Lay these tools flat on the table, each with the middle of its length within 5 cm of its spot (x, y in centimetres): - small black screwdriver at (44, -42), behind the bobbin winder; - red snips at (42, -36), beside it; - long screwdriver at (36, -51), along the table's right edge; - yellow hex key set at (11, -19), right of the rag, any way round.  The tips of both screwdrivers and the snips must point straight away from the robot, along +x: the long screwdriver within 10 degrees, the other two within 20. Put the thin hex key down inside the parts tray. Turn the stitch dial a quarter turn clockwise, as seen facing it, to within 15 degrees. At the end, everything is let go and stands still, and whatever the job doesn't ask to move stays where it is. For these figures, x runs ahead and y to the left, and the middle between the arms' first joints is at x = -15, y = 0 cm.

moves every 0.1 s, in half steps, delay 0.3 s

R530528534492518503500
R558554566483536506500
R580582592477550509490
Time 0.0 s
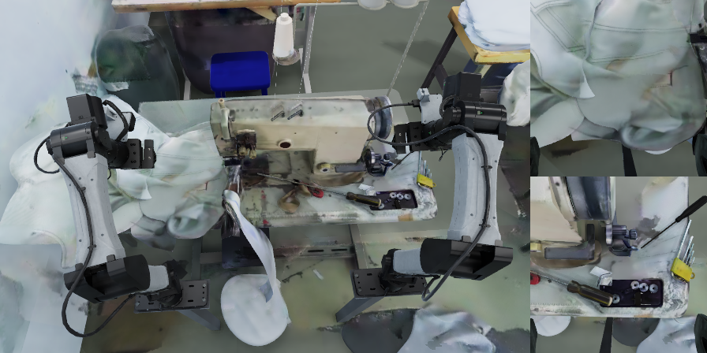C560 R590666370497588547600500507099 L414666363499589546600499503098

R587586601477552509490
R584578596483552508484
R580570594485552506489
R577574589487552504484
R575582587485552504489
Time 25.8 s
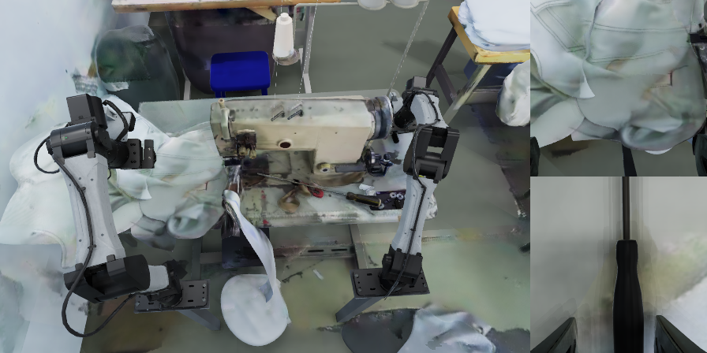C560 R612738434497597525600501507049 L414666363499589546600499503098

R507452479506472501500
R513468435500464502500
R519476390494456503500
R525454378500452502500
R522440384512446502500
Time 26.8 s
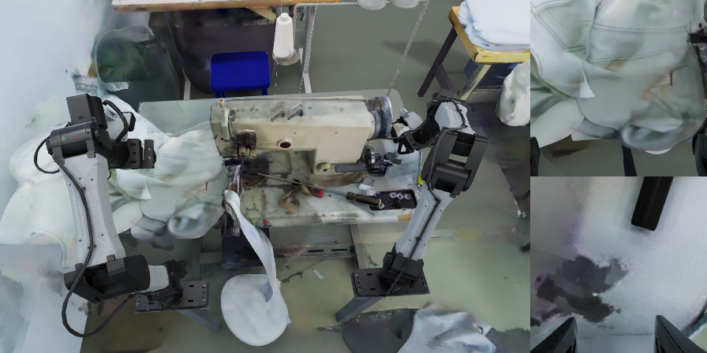C560 R616730404484598515590508543051 L414666363499589546600499503098

R429480398516444502500
R407482409516444502500
R383482424516444500505
R363482439516442500505
R359482457516444500500
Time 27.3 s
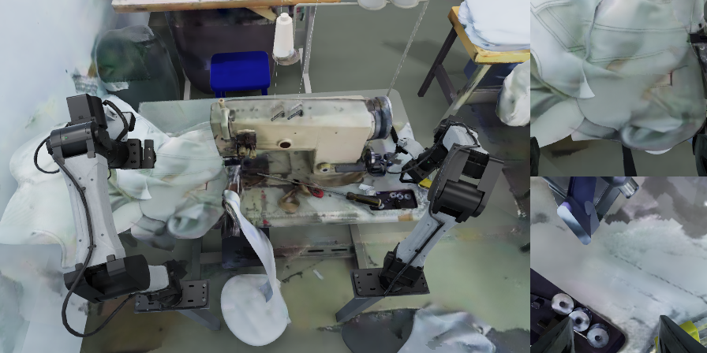C560 R607729378477597511572509569053 L414666363499589546600499503098

R365486466514446500500
R384492474512454500500
R400494478510458499500
R439496486506474499500
R473494492506488501500
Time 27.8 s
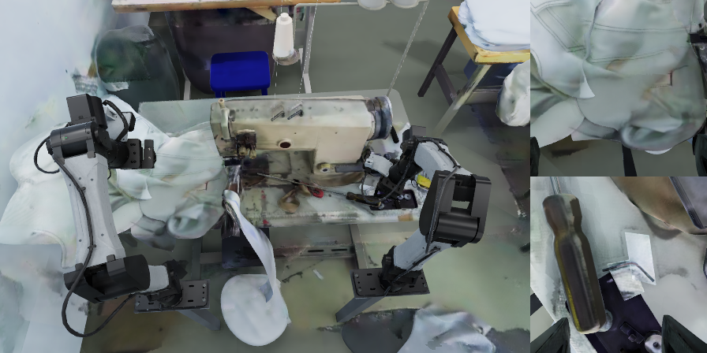C560 R580727369475596508541503591058 L414666363499589546600499503098

R495494493
R501496494
R501496492
R501496492
R501494492
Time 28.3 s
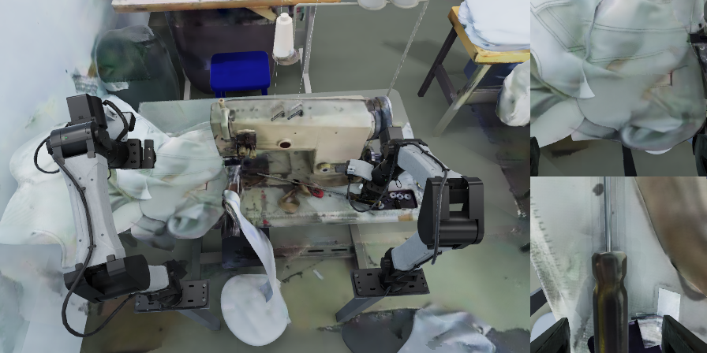C560 R572727368474596506530502596058 L414666363499589546600499503098

R501496496
hold
hold
hold
hold
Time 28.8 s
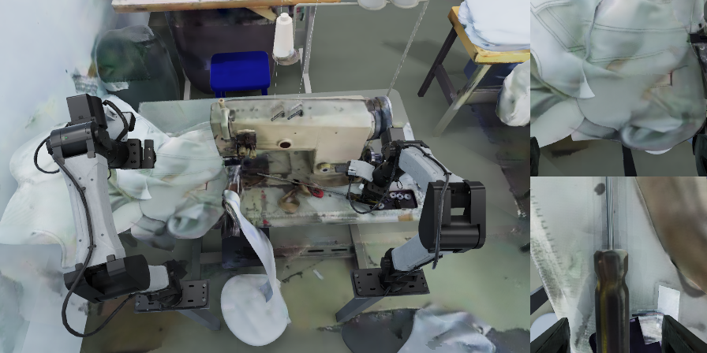C560 R572727367474596508530500595058 L414666363499589546600499503098

hold
R497522506502500500500
R499544510504500501500
R499554508
R499552510
R499544510
R499538510
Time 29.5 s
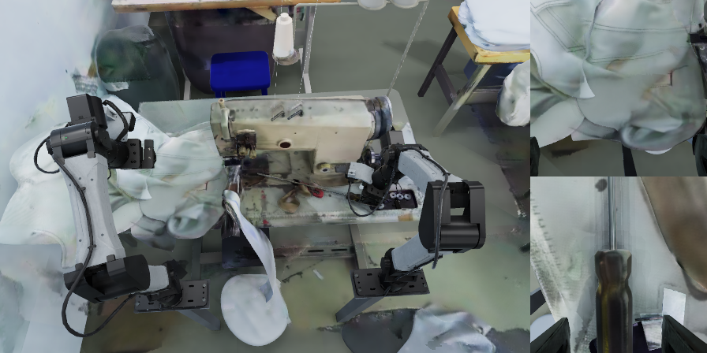C560 R572731366474596508530500596058 L414666363499589546600499503098

R499534506500500500500
R500532502496500499500
R500524502
R498518500
R498512500
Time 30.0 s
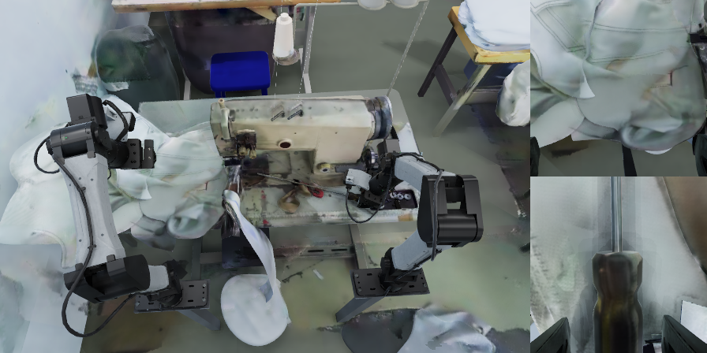C560 R572738366474596508530500596058 L414666363499589546600499503098

R498510498
R498508500
R498506498
R498504498496500499460
R500502500498502500460
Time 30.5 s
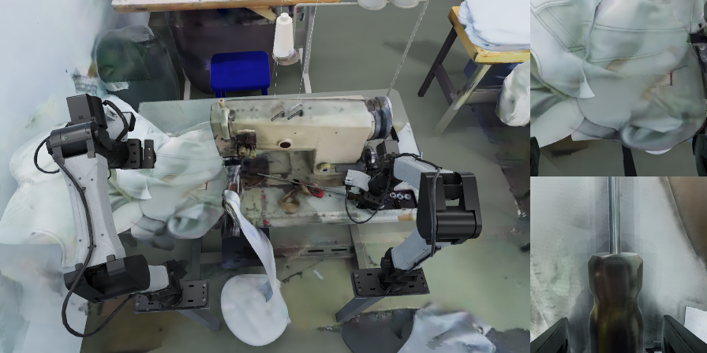C560 R572739367474596509530500596058 L414666363499589546600499503098

R500500502500502500460
R500500502500502500473
R500500502500500500473
R500500500498500500473
R499486490494500499490
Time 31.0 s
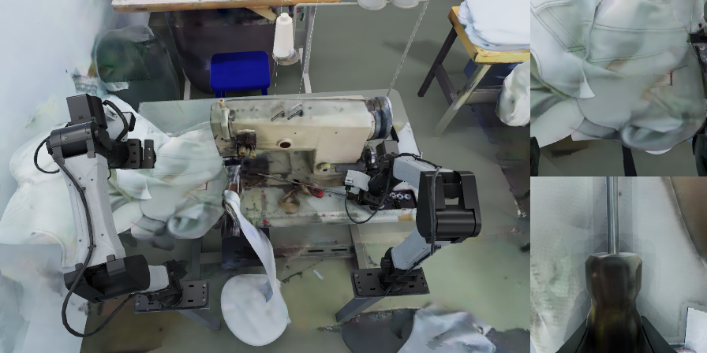C560 R572740367474596508530500596028 L414666363499589546600499503098

R499472480490500501490
R501448490494502499490
R501428510504502499490
R501434520510502499490
R502454514508502499490
R502476500
R501484496
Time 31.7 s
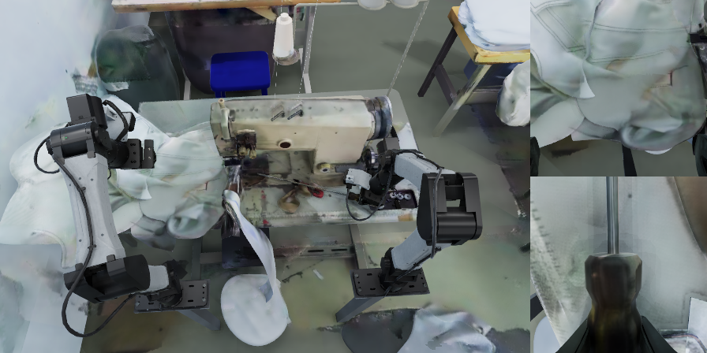C560 R572733367474596507530501595028 L414666363499589546600499503098

R502484502
R501484504
R501484506
R501486508
R501492506
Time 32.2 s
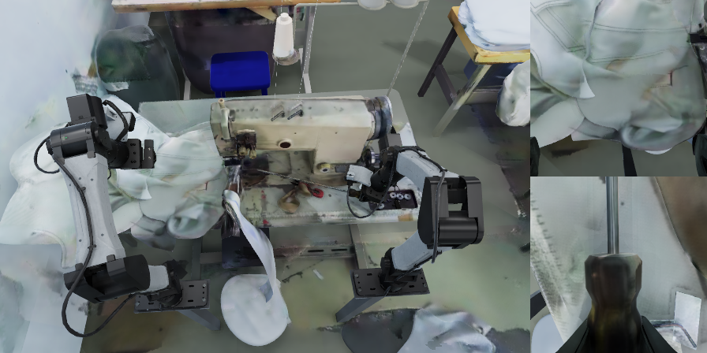C560 R572732366474596506530503595028 L414666363499589546600499503098

R502498502
hold
hold
R520484454504488515490
R538464410510478530490
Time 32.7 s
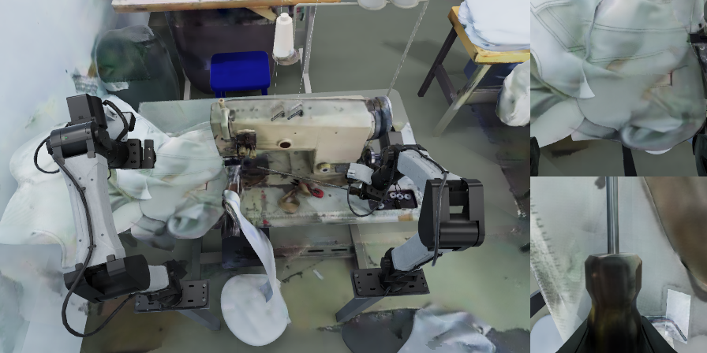C560 R572730367474596508531501595028 L414666363499589546600499503098

R545440379519486541490
R530424371522492545490
R500408397526496550490
R482394425527500552490
R480386453528508550490
R491374477532518547490
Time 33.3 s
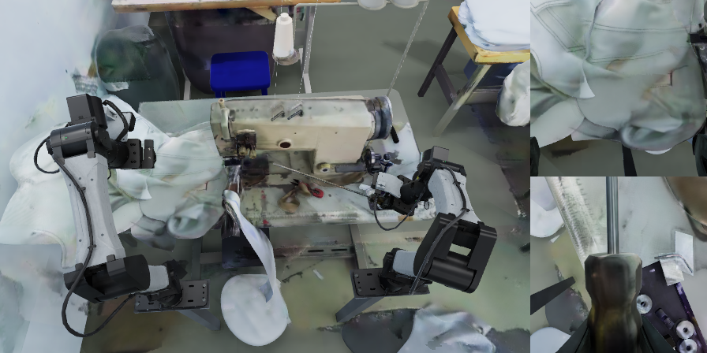C560 R585719353463590522535491593028 L414666363499589546600499503098

R522386503527532542490
R545402522519542539490
R563434541507546537490
R574456550500550532490
R581478555492554529490
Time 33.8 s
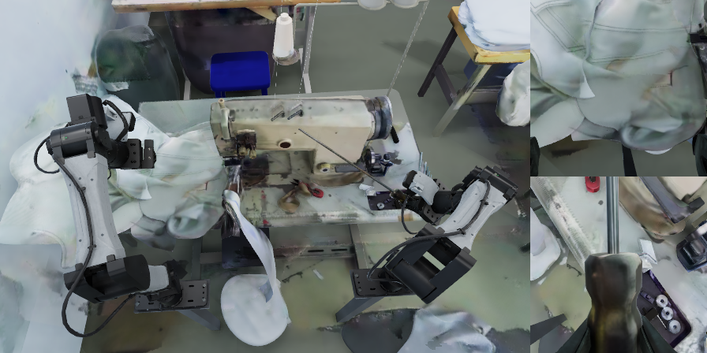C560 R593696347454575548557483581028 L414666363499589546600499503098

R595488561489558525490
R604504569485560520490
R611518574481560518490
R607536575476558513490
R603546576475556509490
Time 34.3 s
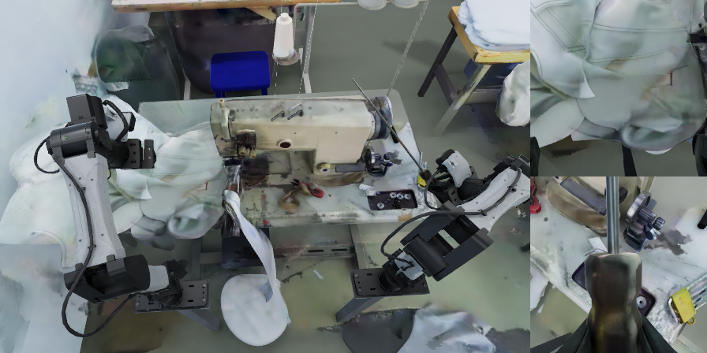C560 R610691356462573557581495559028 L414666363499589546600499503098

R590560577473556504490
R587568574471558502490
R578580577470558498490
R576586583470558496490
R561590583471558494490
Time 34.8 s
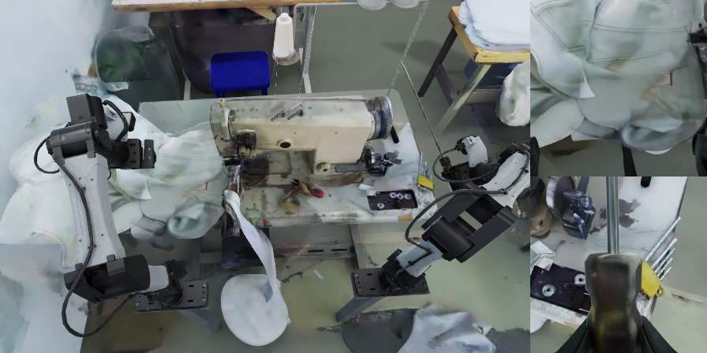C560 R625699367474580554594509532028 L414666363499589546600499503098

R553592582471558492490
R533590587474552486490
R519588595476546485490
R485578597482526481490
R461566592489512480490
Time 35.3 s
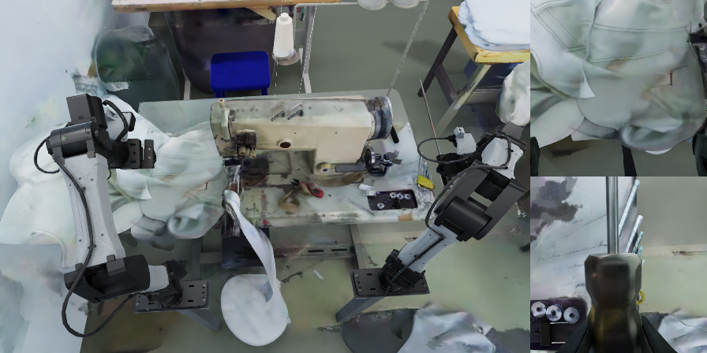C560 R632718381489593536599513497028 L414666363499589546600499503098

R446546571498498482490
R444532559504488482490
R471538536506492487490
R492554515501498492490
R506558503
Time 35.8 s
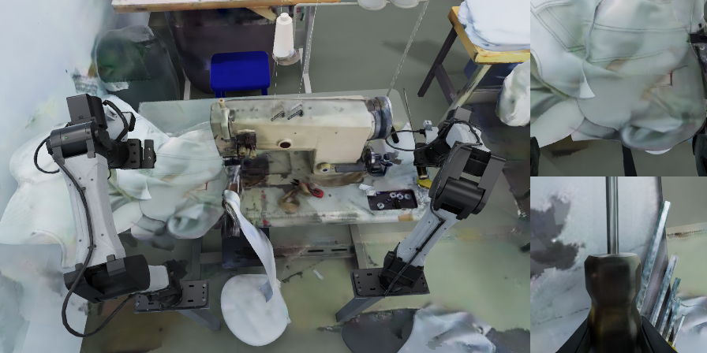C560 R621729396498596527600504494028 L414666363499589546600499503098

R510558501
R508550501
R508540503500502498490
R507532505
R509526507
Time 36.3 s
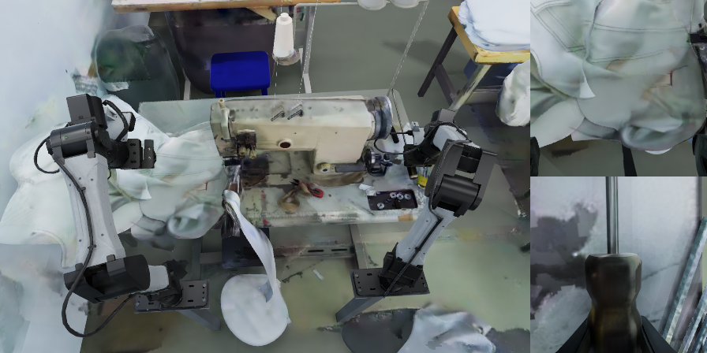C560 R618735397499596526600502496028 L414666363499589546600499503098

R507526505
R507524505
R507524505500500498514
R506522503498500498514
R504514499498500498513
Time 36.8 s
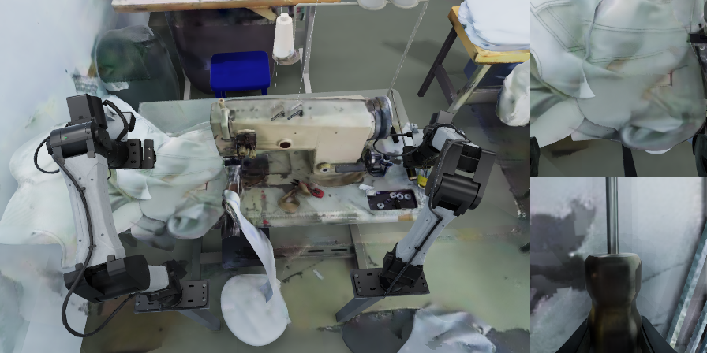C560 R618736397499596527600502496028 L414666363499589546600499503098

R503510496
R501508494
R499506494
R499504494
R499502494
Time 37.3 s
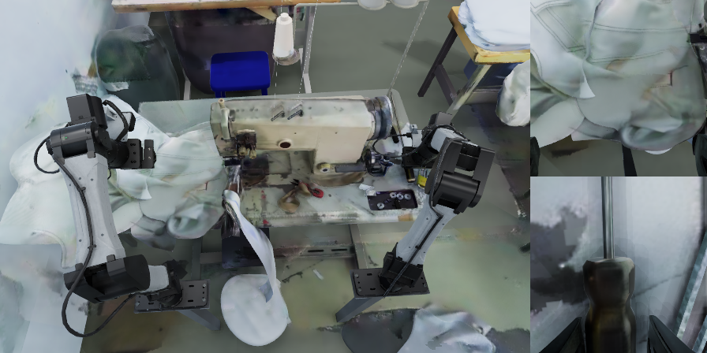C560 R619738398501596527600500495040 L414666363499589546600499503098

R499502496
R499502496
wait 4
R493478489495500503500
R487456480491500505500
R487436476489502505500
R491414479492504501500
R514410486490512501500
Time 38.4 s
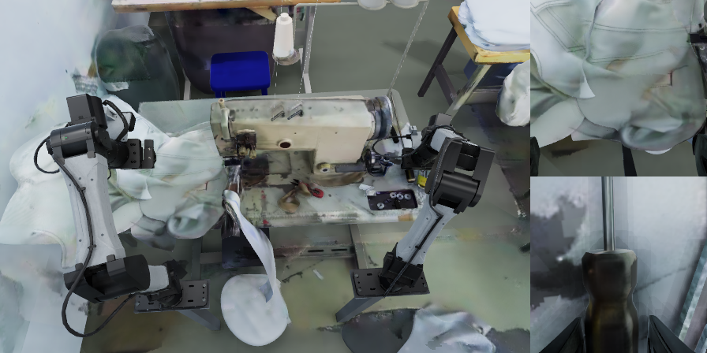C560 R618739395499597522600502495040 L414666363499589546600499503098

R534416486484522500500
R554442485478528499511
R562474474469534502511
R556510471467530504507
R554520475471528504500
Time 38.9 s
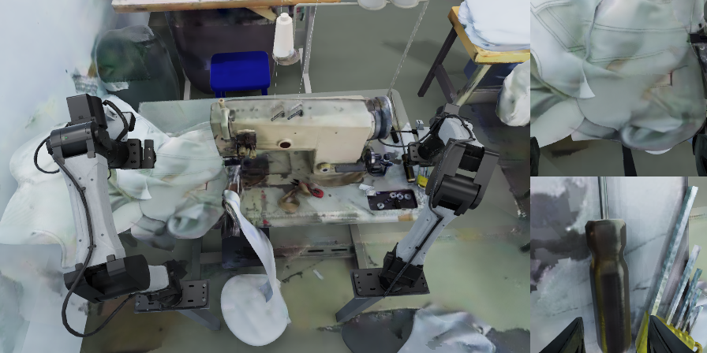C560 R622726394500599515599502488045 L414666363499589546600499503098

R532508484482518502500
R517492494492510501500
R502484498
R499482504
R499486506
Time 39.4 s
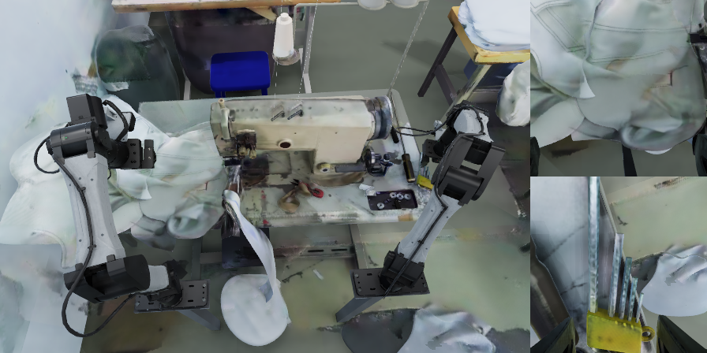C560 R632730390499600500596501473052 L414666363499589546600499503098

R501486506
R501488506
R499492504
R498496502
hold
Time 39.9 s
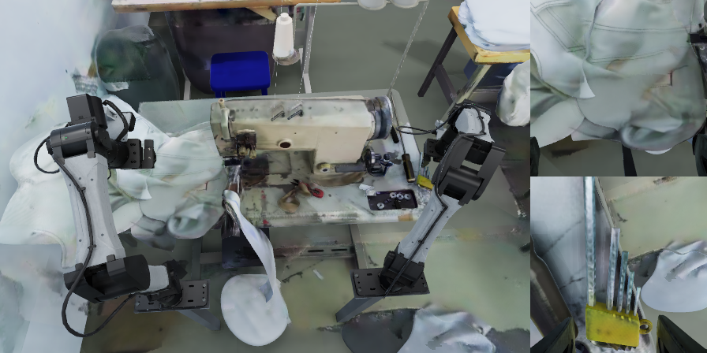C560 R633729391499600500596501472052 L414666363499589546600499503098

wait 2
R502518502502502498500
R501536504505502497500
R501548504505504497500
R502544502
R503536505
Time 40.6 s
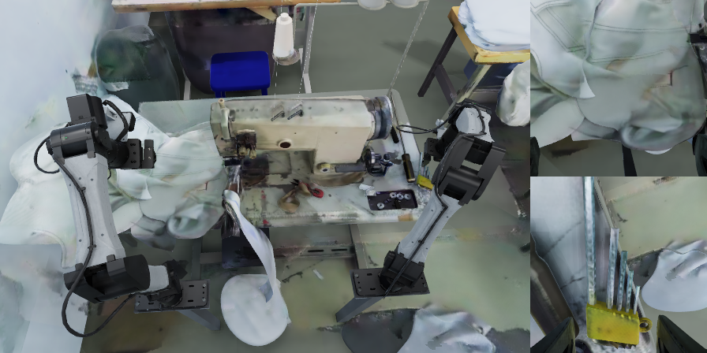C560 R633729391499600500596501471052 L414666363499589546600499503098

R501536504
R498538498
R497538495498500502500
R499534496
R497534495
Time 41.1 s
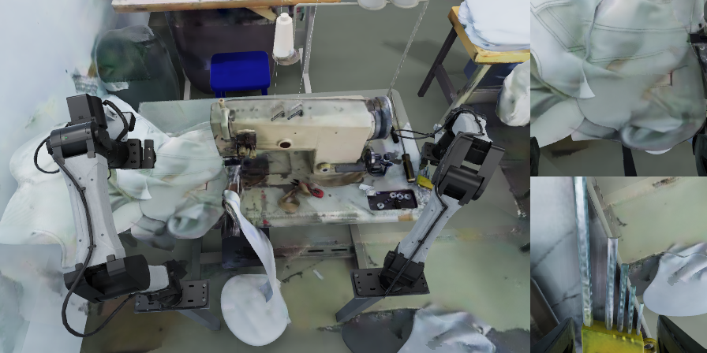C560 R633735390500600501595500470052 L414666363499589546600499503098

R495534493
R493534491496500501500
R497528494
R497524494
R497520495
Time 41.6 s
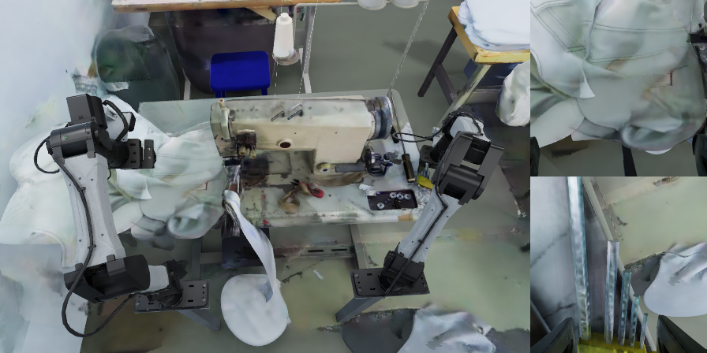C560 R632738390500600501595500470052 L414666363499589546600499503098

R497518495
R497518495
R497518494
R497516494
R497512495
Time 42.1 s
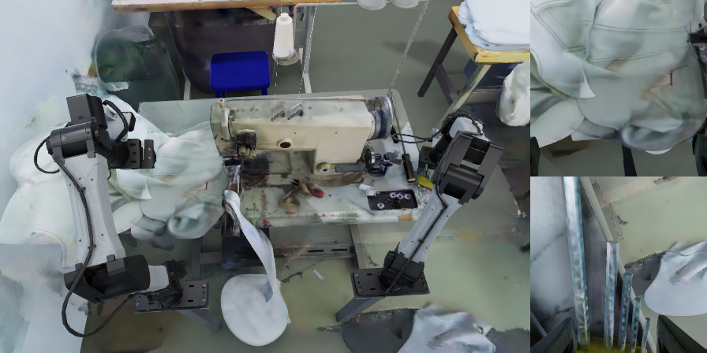C560 R632739390500600500595500469052 L414666363499589546600499503098

R498504500
hold
hold
hold
R497500495498498502460
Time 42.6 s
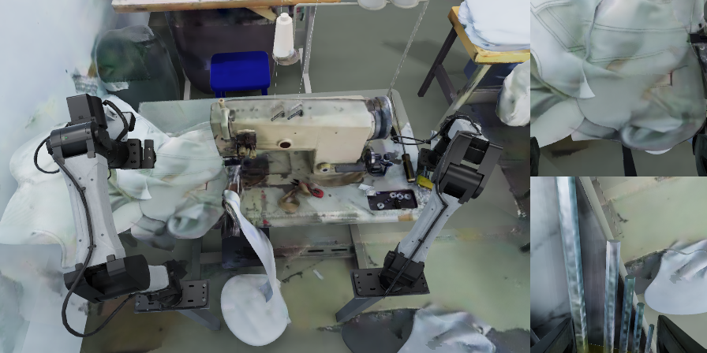C560 R632741389499600499595501469052 L414666363499589546600499503098

R493500489495498503460
R494484487494498503460
R492470487494498503460
R497448495498500502460
R501426504502500498490
R507432511506498497490
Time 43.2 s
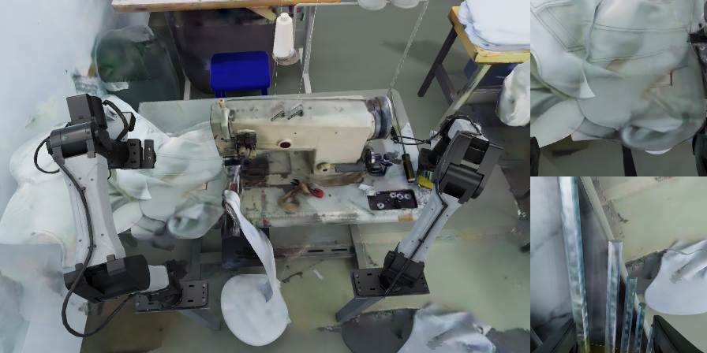C560 R632741389499600499595501469046 L414666363499589546600499503098

R505444511506498497490
R501454504
R502458502
R503458506506500497490
R505458509508500497490
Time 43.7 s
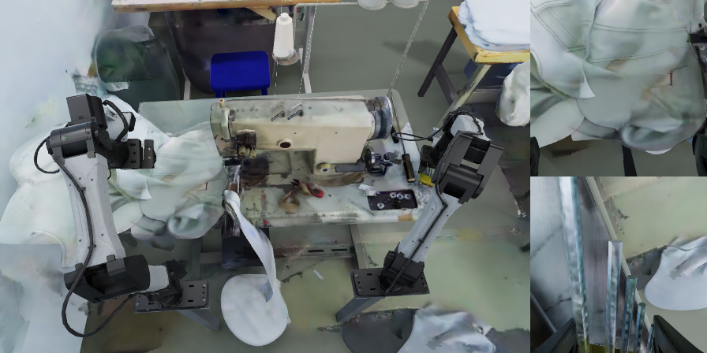C560 R632737389498600497595501469046 L414666363499589546600499503098

R505460509508500497490
R503466506506500497490
R502480502
R500496500
R500506498
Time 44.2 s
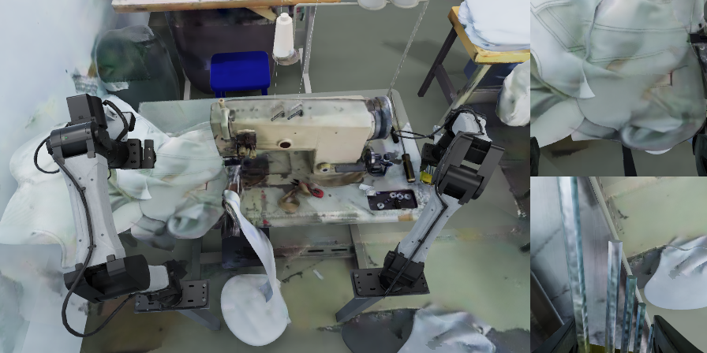C560 R632733389499600498595501469046 L414666363499589546600499503098

R500508498
R500508498
R500508498
R500508500
R500508500
R500506500
R500506500
R500506500
R481486479500470500490
R462466456502442500490
R442448438502426500490
R435426441508422497490
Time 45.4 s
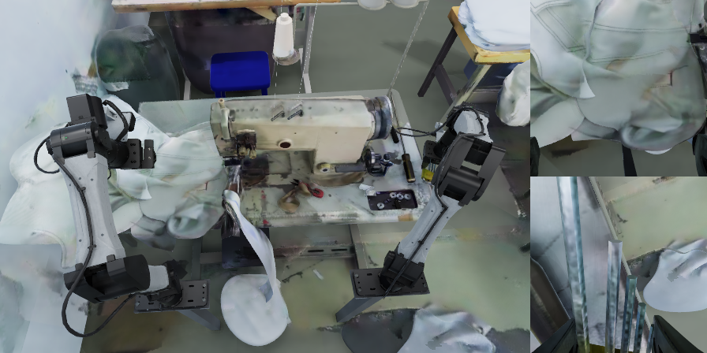C560 R632731389499600500596501471046 L414666363499589546600499503098

R430426448510424497490
R427442444508424497490
R421464441504426499490
R419478441502426500490
R412490448502426500490
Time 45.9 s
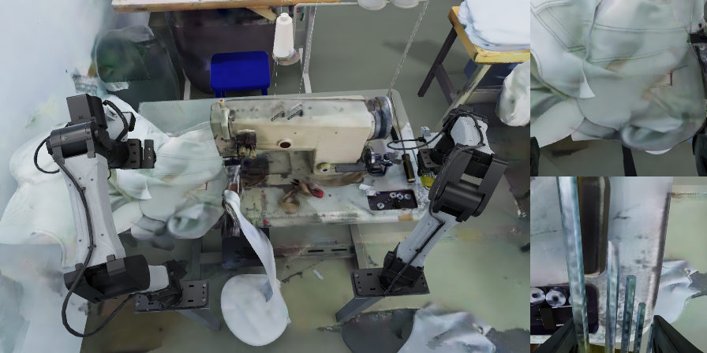C560 R621720378501600503599498514046 L414666363499589546600499503098

R409498455502426500490
R404510465502426500490
R405514475504426499490
R403522485504426499490
R402524493504424499490
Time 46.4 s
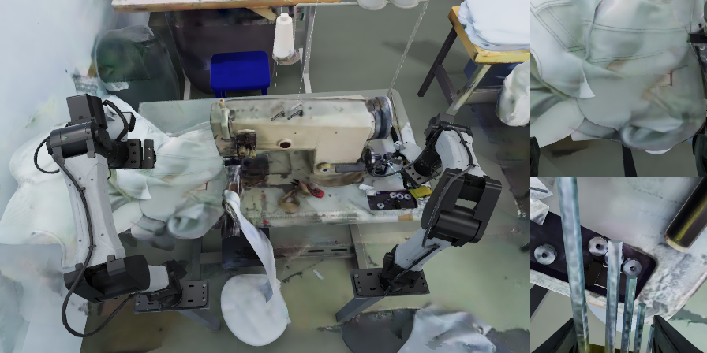C560 R605718368501600503585498553046 L414666363499589546600499503098

R404526497504426499490
R407526500504428499490
R408526496504428499490
R408526496504428499490
R410528496502428500490
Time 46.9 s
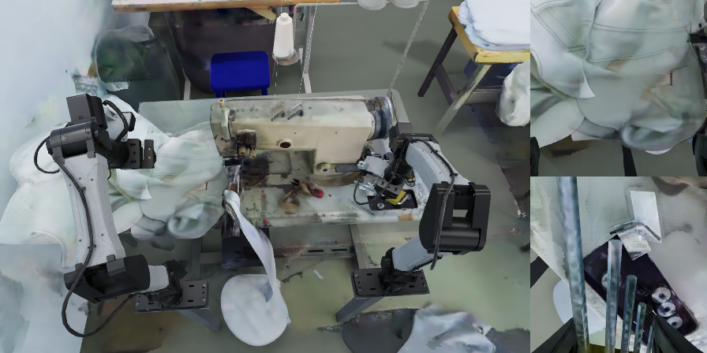C560 R585723365500600502550498587046 L414666363499589546600499503098

R412530496500430498490
R420532497498436498490
R424532498496440497490
R436528510498452500490
R442524524500462500490
